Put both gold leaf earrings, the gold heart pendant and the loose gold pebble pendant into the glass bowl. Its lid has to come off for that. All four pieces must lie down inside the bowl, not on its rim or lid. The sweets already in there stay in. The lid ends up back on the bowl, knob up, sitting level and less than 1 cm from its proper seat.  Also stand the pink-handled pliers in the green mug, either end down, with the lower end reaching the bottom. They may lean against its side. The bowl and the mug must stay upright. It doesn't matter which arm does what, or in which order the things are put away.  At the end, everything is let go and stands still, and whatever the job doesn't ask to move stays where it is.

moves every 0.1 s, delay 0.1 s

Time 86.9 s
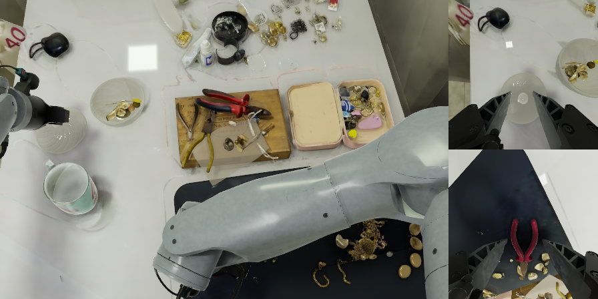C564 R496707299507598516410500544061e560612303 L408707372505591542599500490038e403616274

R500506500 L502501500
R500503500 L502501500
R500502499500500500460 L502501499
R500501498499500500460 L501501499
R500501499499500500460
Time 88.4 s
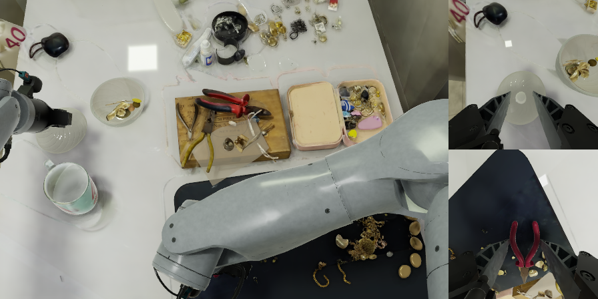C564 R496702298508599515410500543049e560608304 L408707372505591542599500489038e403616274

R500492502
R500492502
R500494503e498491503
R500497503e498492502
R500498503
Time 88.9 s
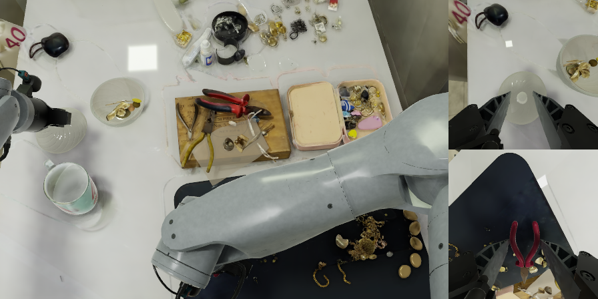C564 R496700298507599515410500543049e561606305 L408707372505591542599500489038e403616274

R499498501
R499498501
hold
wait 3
L500500500500500500461
L500500500500500500461
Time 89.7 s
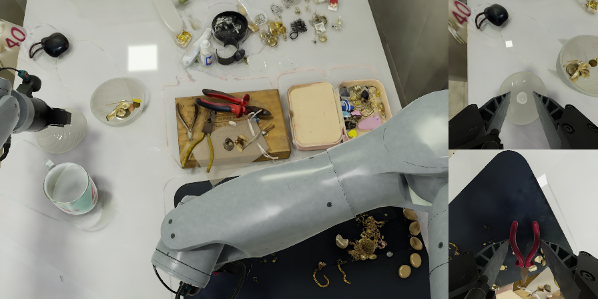C564 R496700299507598516410500543049e560605305 L408707372505591542599500489024e403615274

L500500500500500500476
L500500500500500500483
L500500500500500500483
L500500500500500500483
L500495500
L500490500
L502472502
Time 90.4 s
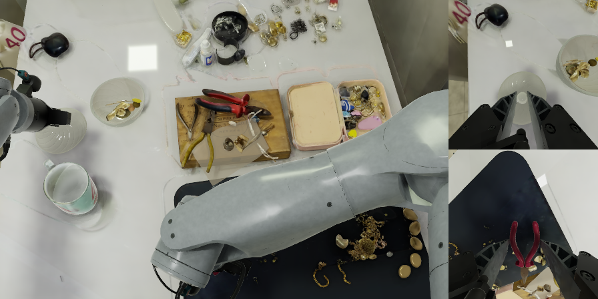C564 R496700299507598516410500543049e560605305 L408706371504591542599500489018e402614274

L504457504
L512446509
L519443509
L525442511
L524443512
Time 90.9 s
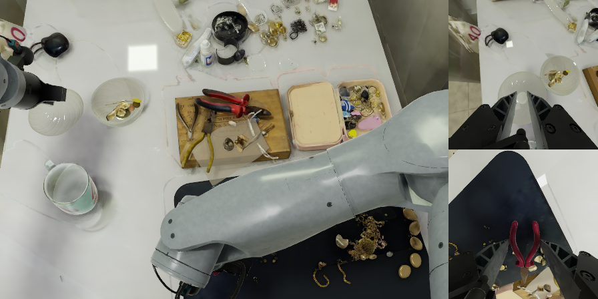C564 R496700299507598516410500543049e560605305 L414682373504591541599500490018e399607273

L527449512e503478510
L532453513e507476513
L531479512
L531502512
L528521508
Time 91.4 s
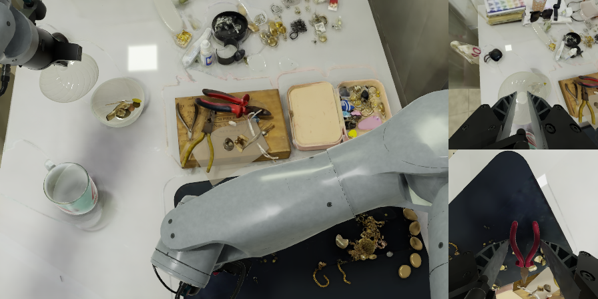C564 R496700299507598516410500543049e560605305 L428667380504590542599500490018e402600278

L525527507e517502514
L522530506e517501514
L520528507
L518529506
L514529503
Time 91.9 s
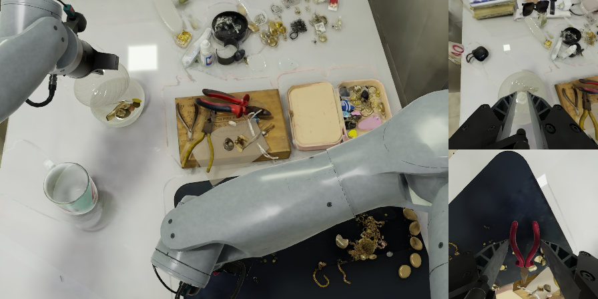C564 R496700299507598516410500543049e560605305 L439681384505590543599500489018e410603285

L508520501
L505516501
L504516502e508501504
L503517500e508500504
L502511501
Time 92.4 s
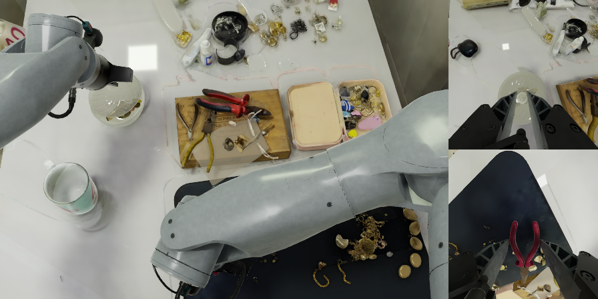C564 R496700299507598516410500543049e560605305 L441691384505591542599500489018e415607287

L501508502
L502508501
L501507500
L501504498
L500502496
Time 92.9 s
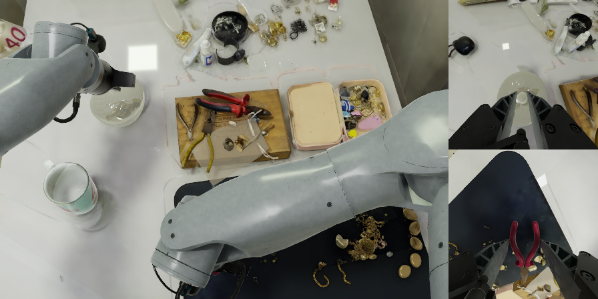C564 R496700299507598516410500543049e560605305 L441694384504591542599500489018e416607288

L500502494
L500502493
L501501496500500499523e497495499
L501501498500500499523e499495501
L499500499500501501518
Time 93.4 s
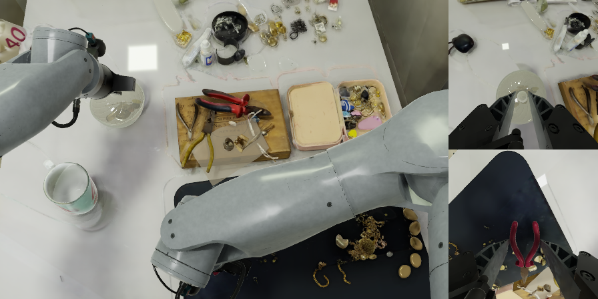C564 R496700299507598516410500543049e560605305 L441694382505590542599500489036e414606287

hold
hold
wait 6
R491494504497503504490 L500485500
R482487508495507508490 L499470500
R483487511496507508490 L500468503
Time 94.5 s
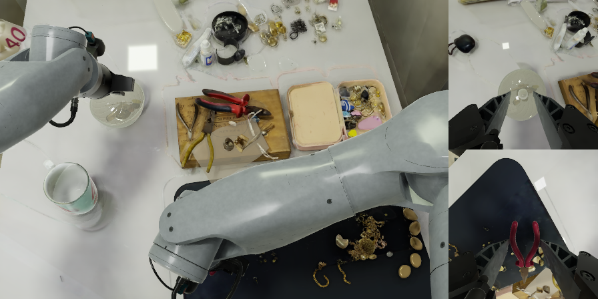C564 R492697300503599512412497547049e561606305 L441689382504591542599500489039e413604286

R484488509496507508490 L493470505
R482486509495508509490 L487470506
R482486510495508509490 L484468509
R479484512494509510490 L480474511
R475482513493510512490 L475479512
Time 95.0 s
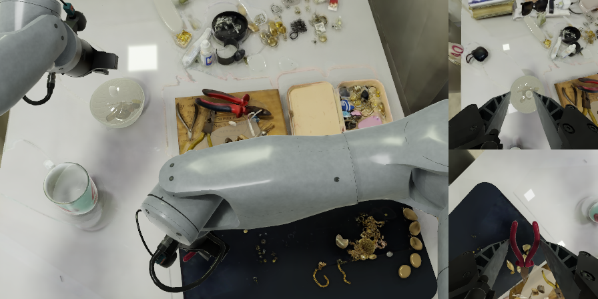C564 R481689303488599502420489559049e564608304 L435675384505591542599500488039e409597285

R483488511495507509490 L481487508e501486502
R484489510495507508490 L480487507e502485502
R478484511493509511490 L475483510
R484488509496506508490 L481487509
R485491509496507507490e499502500 L483488508
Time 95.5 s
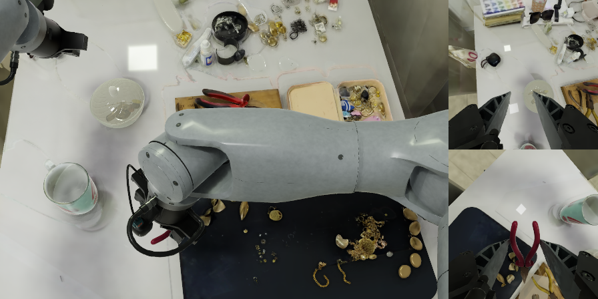C564 R471681308472596495430483570049e565611302 L423668388505590543599500489039e409592286

R478487510493509510490e497505499 L479485509
R473483515493510511490 L483488508
R471484514493510512490 L495495504e505490503
R471486513493509512490 L502500500e505491503
R471487512493509512490 L498499501
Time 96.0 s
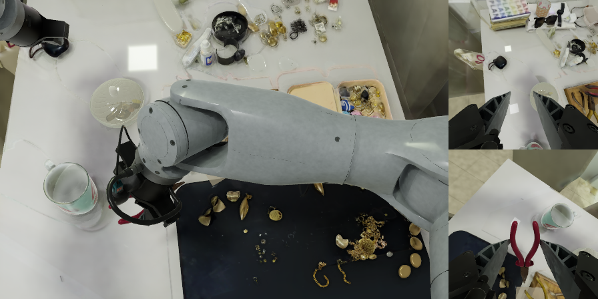C564 R458673314453587488447482583049e563615302 L418664389505591542599500489039e411589287

R470487512493510512490
R470487512492510512490 L502499501
R471487512492509512490
R471487512493509512490
R470487512493510512490 Le505491502
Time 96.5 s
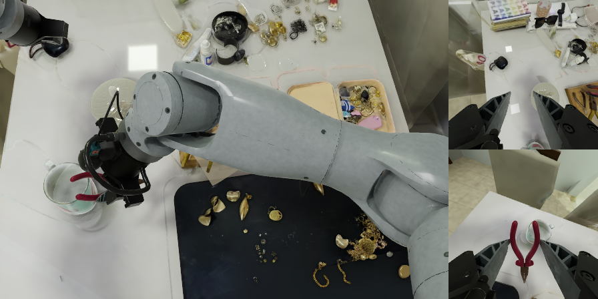C564 R442665320433574488466485593049e557622299 L418664390505590542599500489039e411587287

R470487512492510512490 Le505490503
R470487512492509512490e483510496 L497499500
R470486512492509512490e483509496
R471488512493510512490
R470490511492510513490
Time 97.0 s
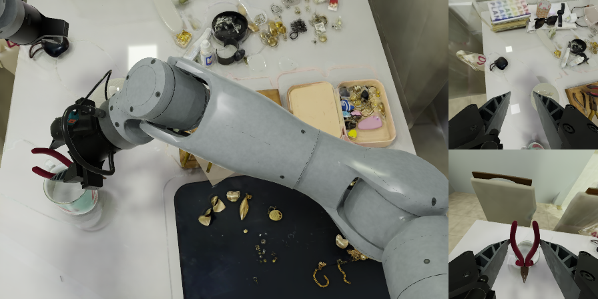C564 R427658327418556492486493599049e549628297 L418664390505591542599500489039e412585288

R475502508493508511490
R479511507494506508490 Le505493502
R487522503496503504490 Le506492503
R493528501
R498533499
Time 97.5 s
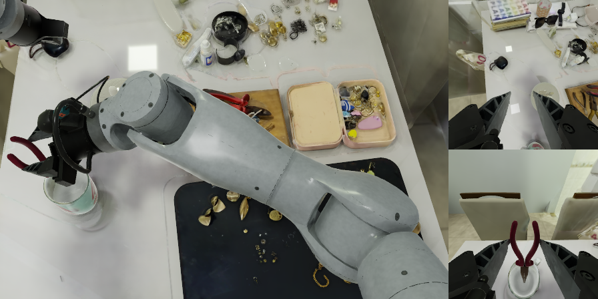C564 R418663330411545496495500600049e542634292 L418664390504590542599500489039e413584288

R500533498
R500530498
R500526498
R499521498
R499513498 Le505494502
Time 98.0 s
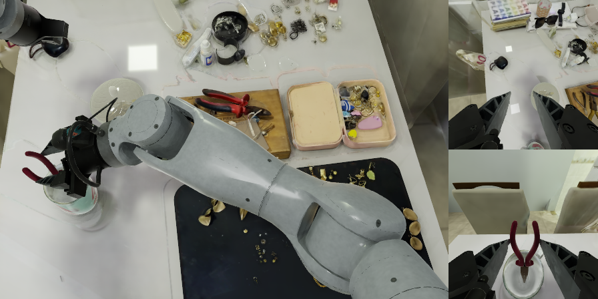C564 R418676330411545496495500600049e540636290 L418664390505590542599500489039e413583288

R500511498 Le506494502
R500511499 L497500500
R500512499
R499509498
R499508498
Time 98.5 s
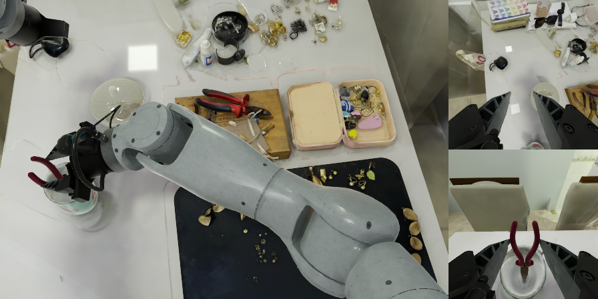C564 R418681330411546496495500600049e538637289 L418664389505591542599500489039e414582289

R500507498
R500507498
R500507498 Le505495502
R500507498 Le506494502
R500504499500500500520
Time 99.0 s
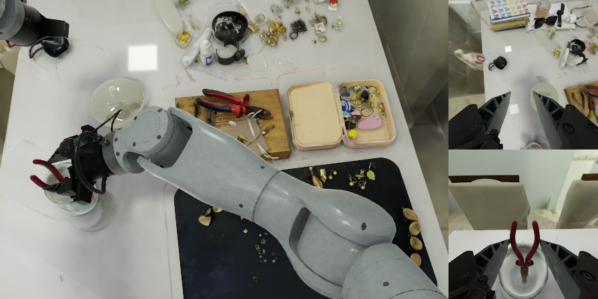C564 R418683330411545496495500600049e537637289 L418664390505590542599500489039e415581289

R499502499500500500520
R499502498500500500516
R500502499
R501502499
R501502500
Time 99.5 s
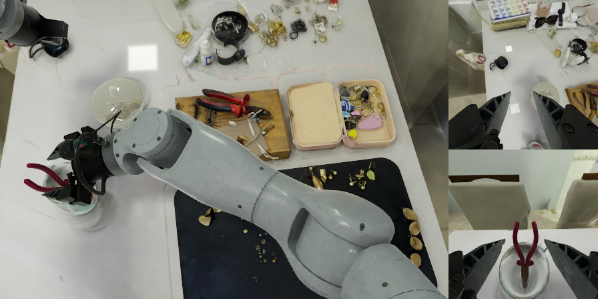C564 R418683329411545496495500600068e537638288 L418664390505590542599500489039e416580289

R501502500
R501502500
hold
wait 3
R513488500
R526476500
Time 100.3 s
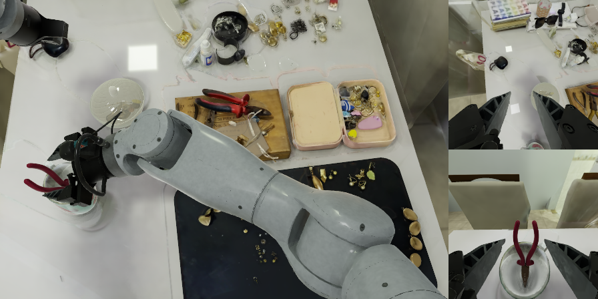C564 R419682329411546495495500600068e540638289 L418664390505590542599500489039e416580289

R537466504
R540464504
R526478503
R510492503
hold
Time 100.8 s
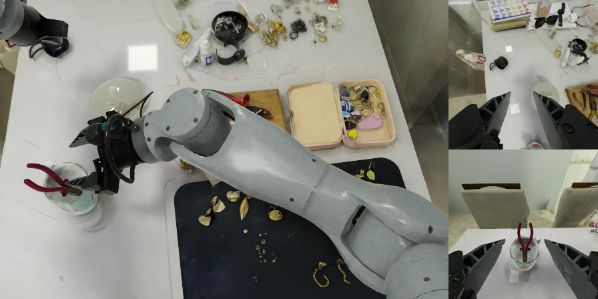C564 R433671330411546496495500600068e554637290 L418664390505590542599500489039e416580289

hold
hold
hold
hold
hold
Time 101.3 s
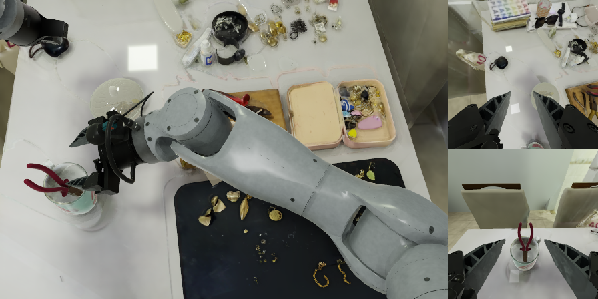C564 R433671330411546496495500600068e554637290 L418664390505590542599500489039e416580289

hold
hold
hold
hold
hold
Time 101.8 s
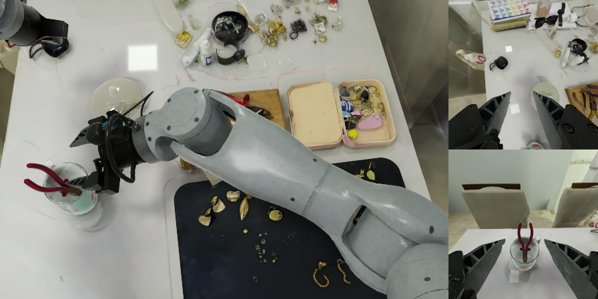C564 R433670330411546496495500600068e554637290 L418664390505590542599500489039e416580289

hold
hold
hold
hold
hold
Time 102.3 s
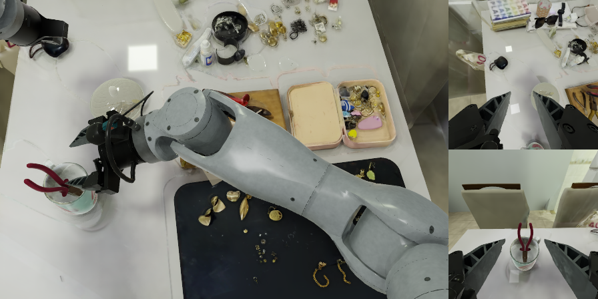C564 R433670330411545496495500600068e554637290 L418664390505590542599500489039e416580289

done
